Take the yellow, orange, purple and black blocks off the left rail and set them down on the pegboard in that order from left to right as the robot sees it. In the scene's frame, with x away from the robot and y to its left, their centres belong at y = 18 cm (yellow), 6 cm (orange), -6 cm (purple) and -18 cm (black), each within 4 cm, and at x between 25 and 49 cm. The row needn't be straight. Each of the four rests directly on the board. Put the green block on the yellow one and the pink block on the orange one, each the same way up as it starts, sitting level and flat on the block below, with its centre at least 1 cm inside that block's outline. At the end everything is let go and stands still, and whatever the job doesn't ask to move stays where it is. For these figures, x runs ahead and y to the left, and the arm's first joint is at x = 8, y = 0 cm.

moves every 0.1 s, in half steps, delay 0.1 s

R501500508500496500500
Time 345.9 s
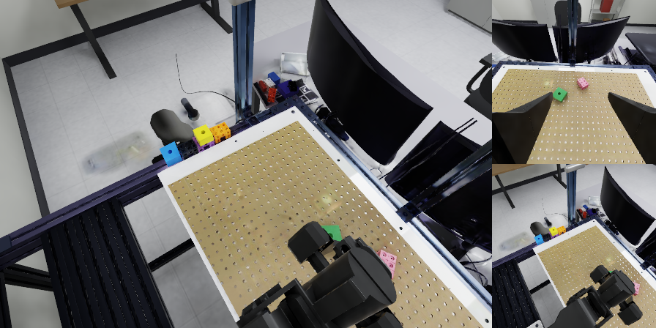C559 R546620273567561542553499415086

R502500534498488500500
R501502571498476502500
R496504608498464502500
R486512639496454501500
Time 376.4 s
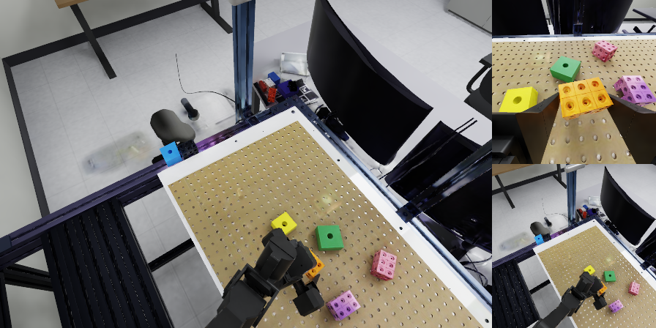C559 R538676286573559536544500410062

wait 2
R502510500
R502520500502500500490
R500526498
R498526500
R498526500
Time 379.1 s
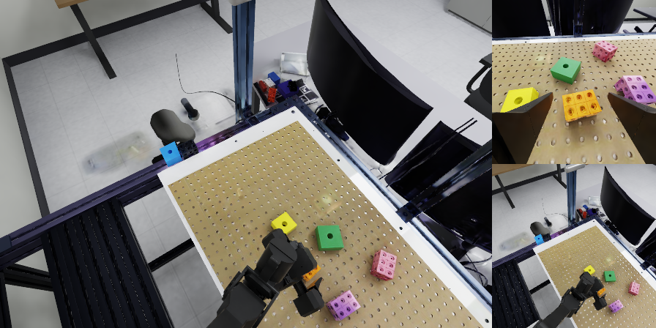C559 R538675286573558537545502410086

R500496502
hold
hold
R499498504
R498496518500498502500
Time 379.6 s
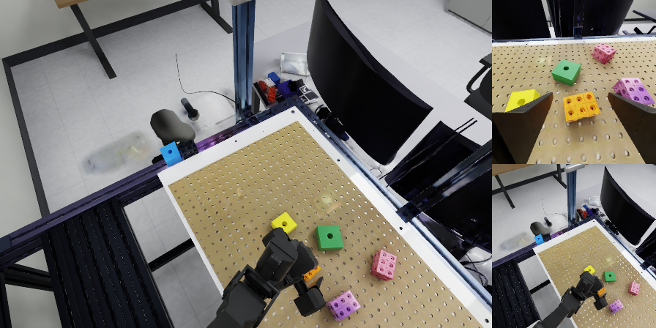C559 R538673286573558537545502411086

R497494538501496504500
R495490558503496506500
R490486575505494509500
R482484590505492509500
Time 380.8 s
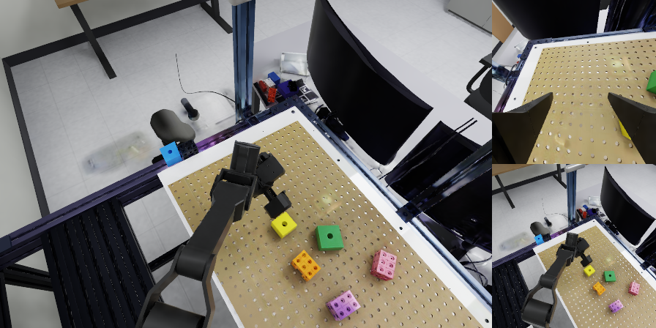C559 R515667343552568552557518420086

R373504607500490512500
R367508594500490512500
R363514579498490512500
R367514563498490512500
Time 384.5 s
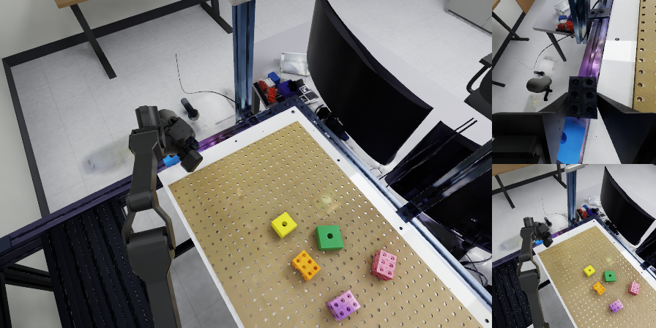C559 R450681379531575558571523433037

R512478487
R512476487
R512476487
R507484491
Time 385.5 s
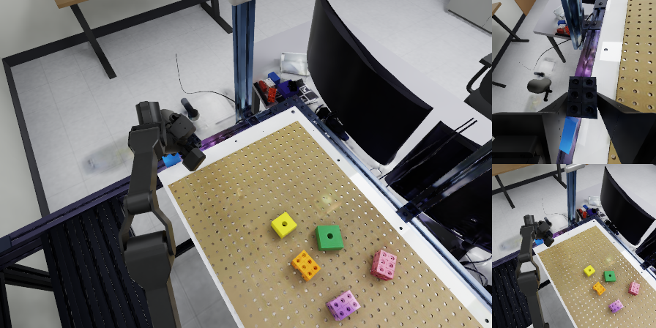C559 R453674376531575558571522433037

R559496498496502499490
R596494494494506499490
R623494486494506499490
R646496475492506499490
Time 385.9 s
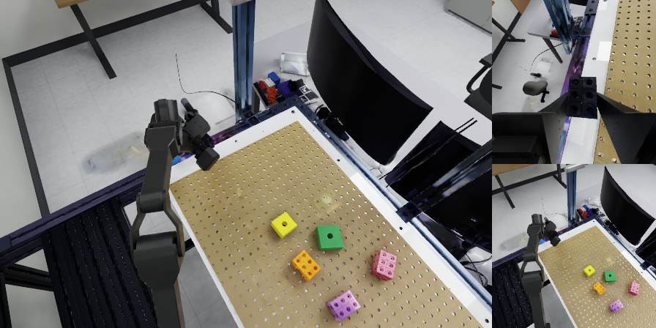C559 R467674375532577555569520431037

R664494463492506499490
R678492446492508499490
R689492428492508499490
R693494408492510499490
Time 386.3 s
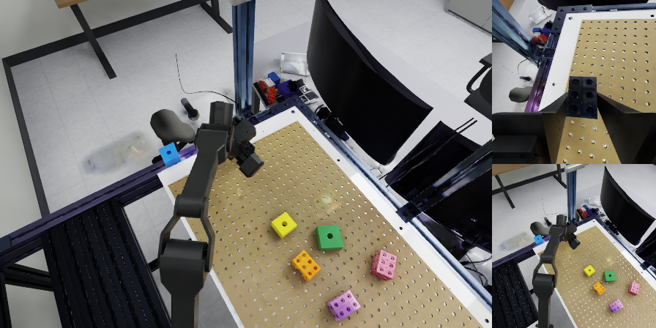C559 R500672366535580549566516426037

R692492388494510501490
R684490369496508501490
R675492349496508499490
R659492335496508498490
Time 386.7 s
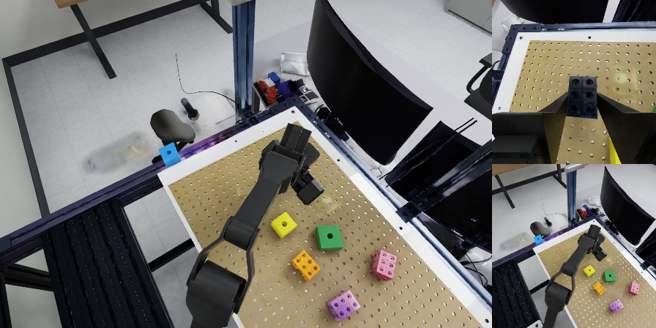C559 R538671342537582543560514422037

R640494321496510498490
R619494314498510498490
R597496311500510498490
R577494312501508496490
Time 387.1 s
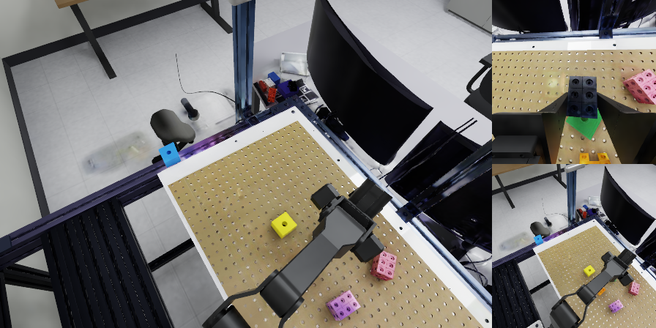C559 R565669306540583539555513417037

R554496317501508494490
R535498327501508494490
R519500339501508494490
R509498354501508492490
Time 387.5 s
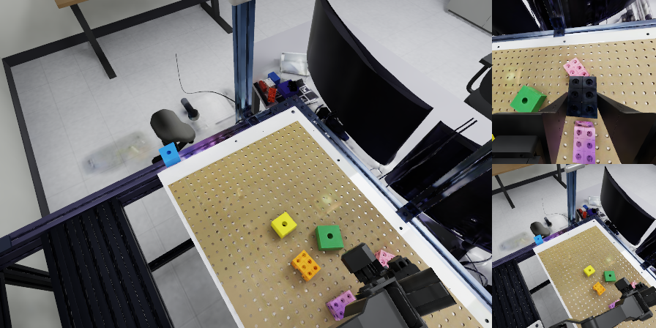C559 R575668271545581538550512414037

R496500372501508492490
R490500390501506494490
R488500410499504494490
R487500430499504494490
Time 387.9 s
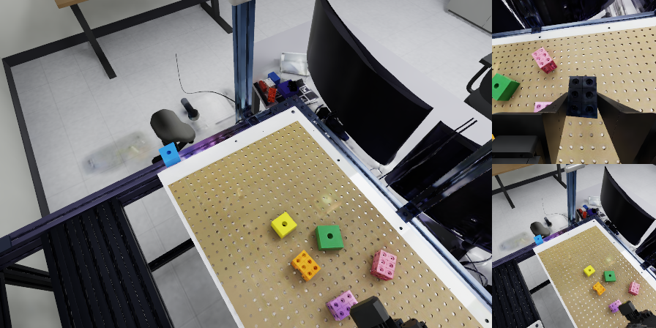C559 R575668246551578536546511412037

R488500450
R493498473500502498490
R497500490
hold
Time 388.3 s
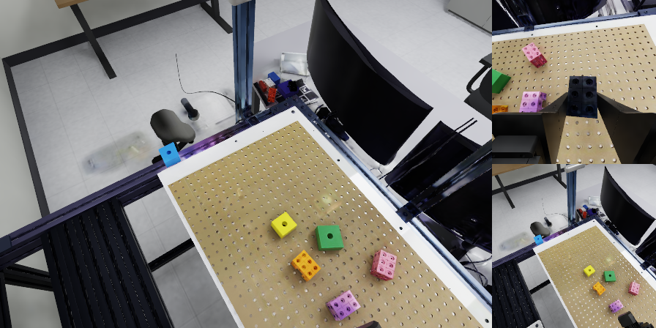C559 R573668237553577535545509411037

hold
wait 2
R500510500
R500522500
R500528500
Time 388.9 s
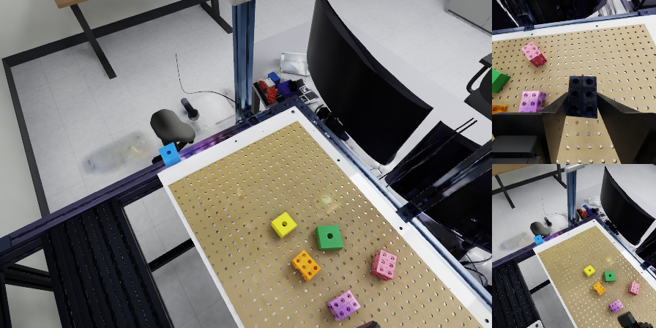C559 R573669237553577535545509411037

R500528502502500500490
R500528500
R500528500
R500528500
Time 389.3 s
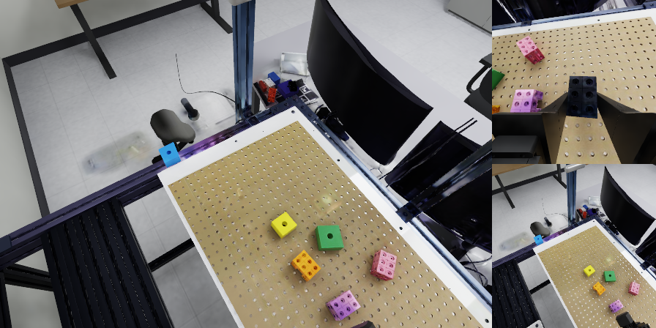C559 R573674238553577536545510411037

R500526500502500500490
R500528500
R500528500
R500518500
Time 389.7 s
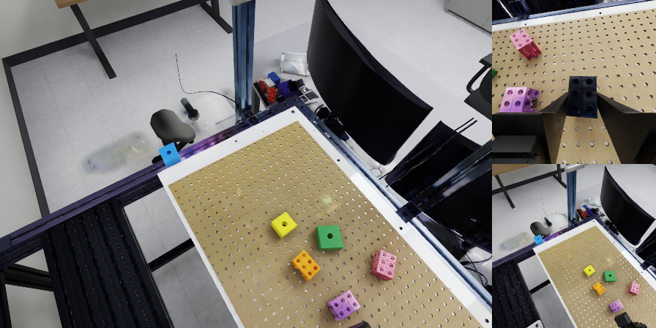C559 R573679238553576537545511412037

R500512500
R500512500
R500514500
R500512500
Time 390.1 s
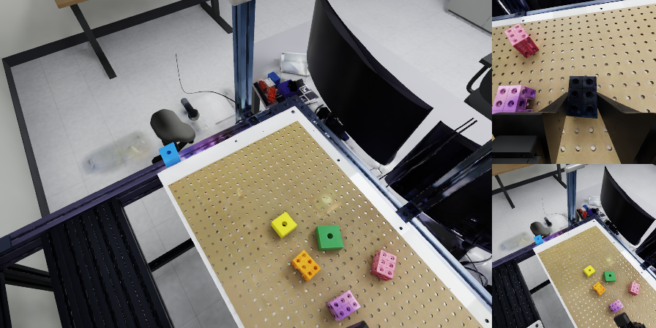C559 R573682238553576537545511412037

R500506500
hold
R500500500502500500539
R500500500502500500539
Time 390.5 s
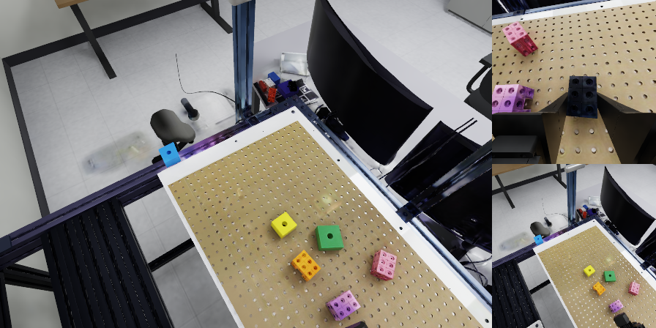C559 R573683238553576537545511412038

R500496498500500500536
R500490500500500500515
R500480498
R500474498
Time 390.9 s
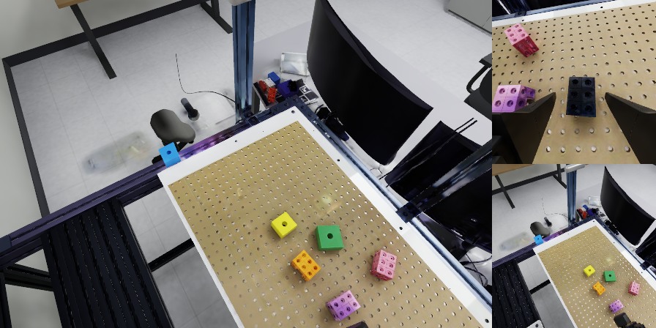C559 R573682238553576537545511412075

R502472498
R502472498
R500472498
R500472498
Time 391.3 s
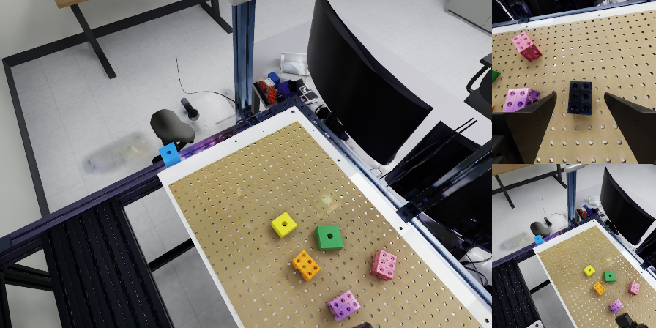C559 R573677237553576537545511411074

R500482498
R502492498
hold
hold
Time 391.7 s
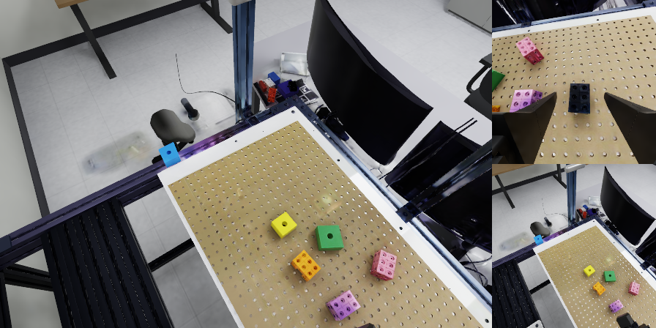C559 R573674237553576537545511411074

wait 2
R503500506500496500500
R515496524496490501500
R530494550494480501500
R541490576492470501500
R544494592490462501500
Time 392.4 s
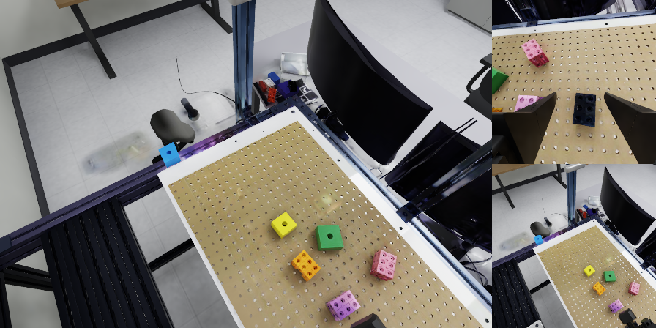C559 R578673243549578540554509416074

R542496610490456501500
R535498619490456499500
R524502622490456499500
R513504617492458499500
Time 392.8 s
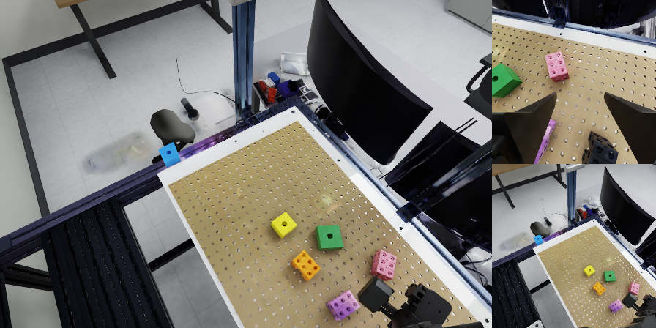C559 R585672265535581548576505435074

R505508601492464499500
R500506579494474499500
R500504546496484499500
R500502516498494500500
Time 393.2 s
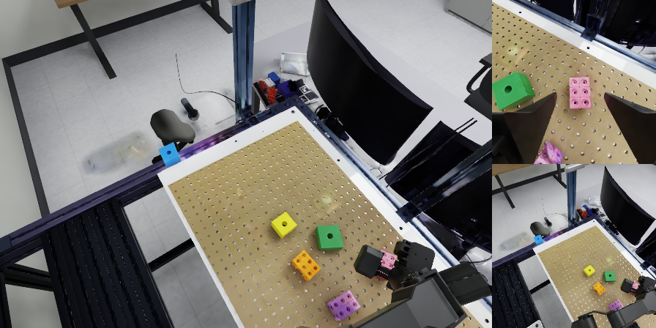C559 R586674283524583551589502455074

hold
hold
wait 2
R502512500492500503500
R502524498485500508500
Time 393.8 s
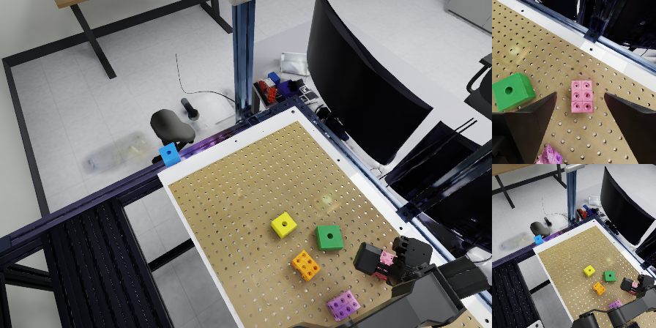C559 R587674284523583550590502456074

R502532498481500510500
R504532499481500510500
R504518501489500505500
R502516500492500503500
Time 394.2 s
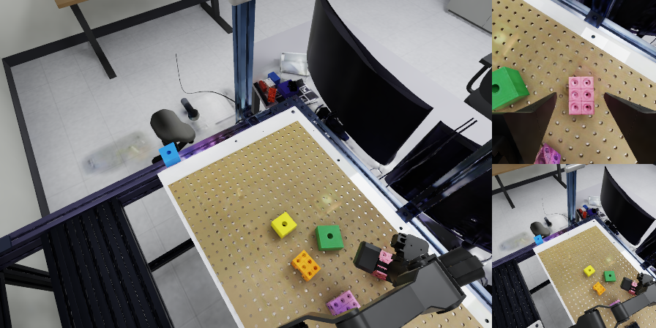C559 R587679284518590540590501456074

R502520502492498503500
R502518498492498503500
R500518502
R502516502
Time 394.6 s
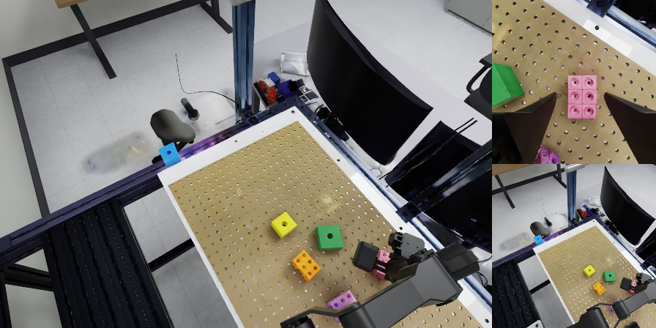C559 R587683284516592535590501457074

R502516502498500502500
R502514502
R502512500
R500506502500500500460
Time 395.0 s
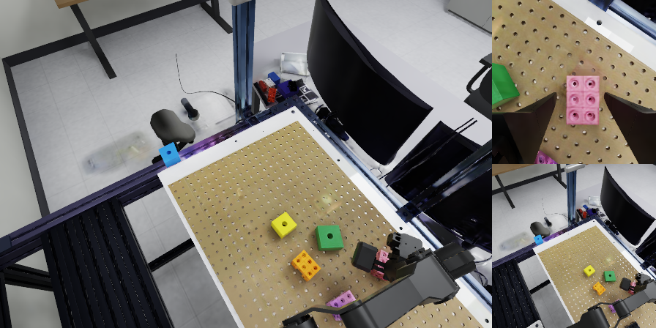C559 R587685284515593534590501457074

R500504500500500500460
R500502500500500500460
R500500500500500500462
R500500500500500500465
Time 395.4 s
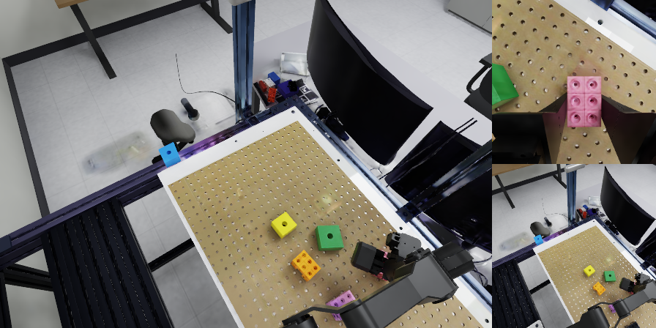C559 R587686284515593534590501457036

R500500500500500500465
R500492500500500500465
R500484500
R500478500
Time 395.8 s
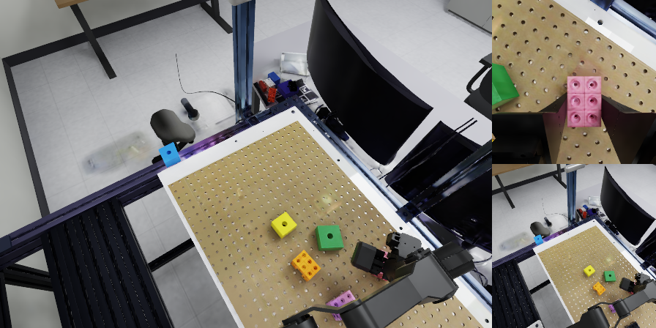C559 R587686284515593534590501457036

R500476500
R500474500
R500476500
R500486500
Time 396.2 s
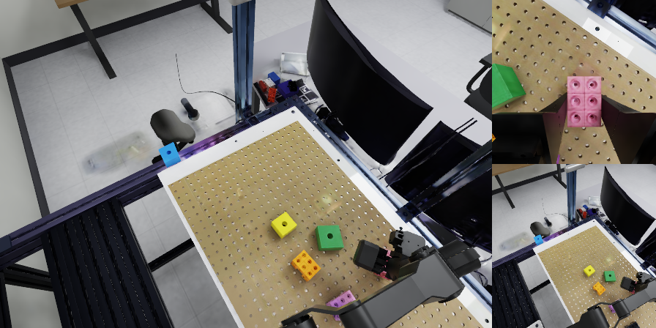C559 R587681284515593534590501457036

R500492500
hold
hold
R496498501500498500490
R481494504498488500490
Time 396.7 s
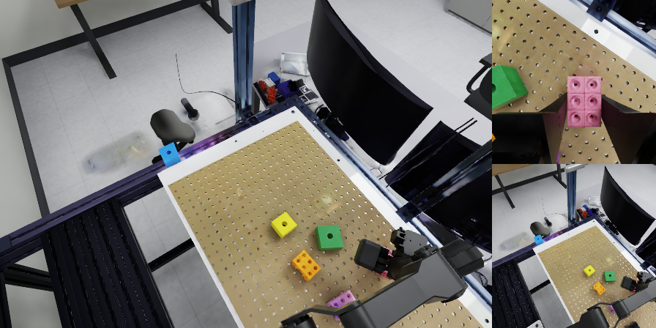C559 R587680284515593534590501457036

R461492507496476499490
R442488511496462499490
R426486511496452499490
R412482509494444499490
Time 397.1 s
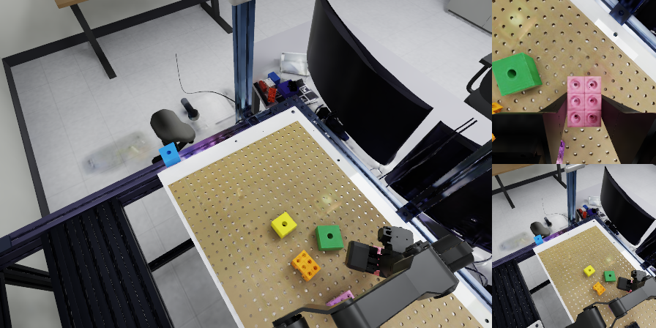C559 R579678285509593534597500475036

R404484506496440499490
R399484503498438502490
R395484501500438502490
R398484495500440500490
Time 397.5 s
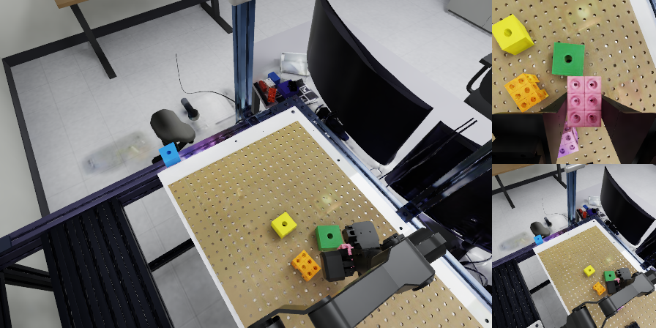C559 R561674285493594533599501517036

R404486492502442500490
R414490491504448501490
R429492489504458501490
R445494491504468501490
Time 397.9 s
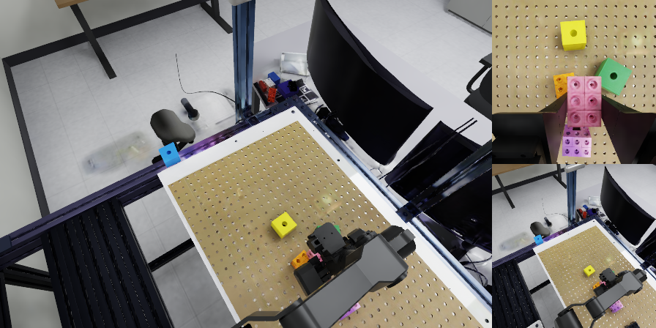C559 R544671284480593530585501553036

R467496494502482500490
R486498498500492500490
hold
hold
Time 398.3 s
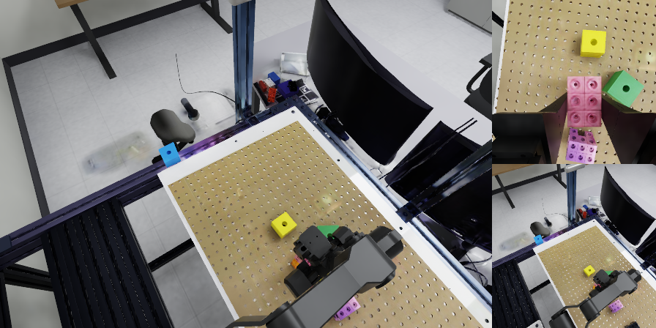C559 R538670283476593529578501563036

hold
hold
R502510502
R502522502502500498490
R500526500
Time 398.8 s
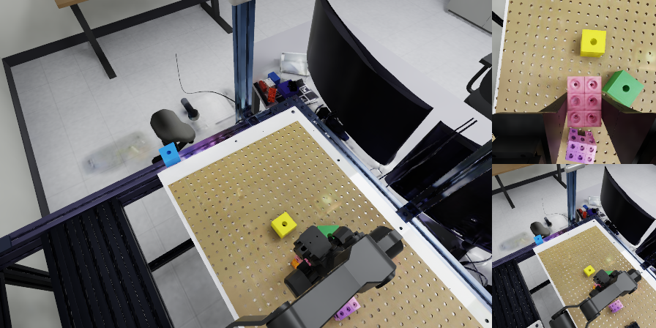C559 R538671283477593529578500563036

R498522500
R500514500
R500512500
R500506500
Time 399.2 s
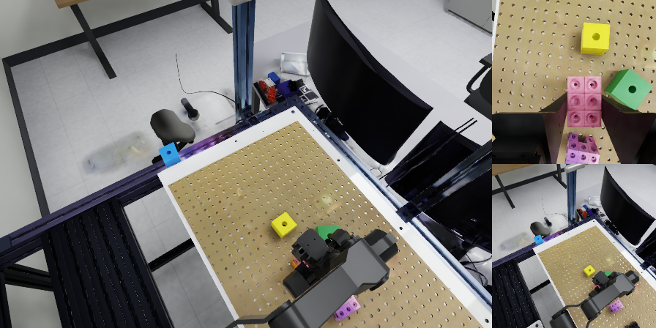C559 R538675283477593529578499563036

hold
R498500500500500502540
R498500500500500502540
R500494500502500500539
